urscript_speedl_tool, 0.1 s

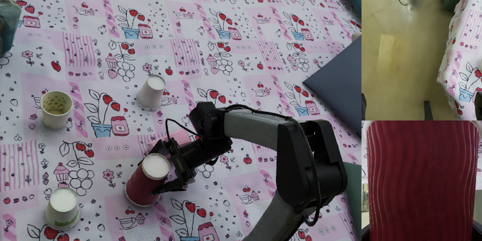R 191 761 363, -76 52 -38, 46 2 -89, 70. L -169 525 122, -25 89 39, 83 0 56, 98. Camera 846, 27 79 55, 94 -33 0

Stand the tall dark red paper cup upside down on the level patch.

speedl(in_tool([0.013, 0.000, 0.010, -0.01, -0.02, 0.02]), a=5) # right
rq_move(76) # right
speedl(in_tool([0.000, 0.000, 0.000, 0.00, 0.00, 0.00]), a=5) # left
rq_move(0) # left
